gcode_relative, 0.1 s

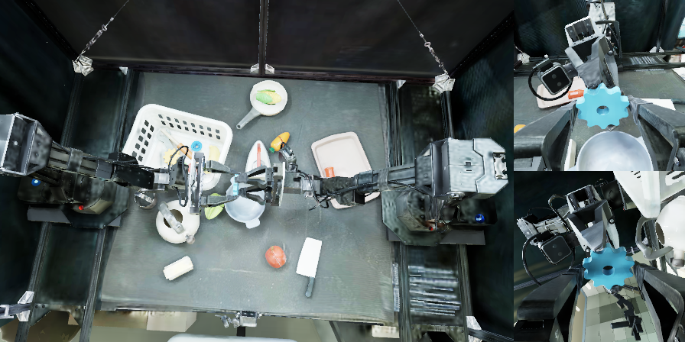R 8 38 179, 1 100 -2, -32 -1 -95, 50. L 9 48 182, 0 -100 -1, -100 0 0, 51. Camera -164 -11 962, 26 1 -97, 5 -100 0

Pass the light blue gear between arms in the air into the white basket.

T1 G91 G1 X0.0 Y0.0 Z0.0 A0.0 B0.0 C0.0 S60.2
T2 G91 G1 X0.2 Y0.0 Z-0.3 A0.0 B0.0 C0.0 S41.9
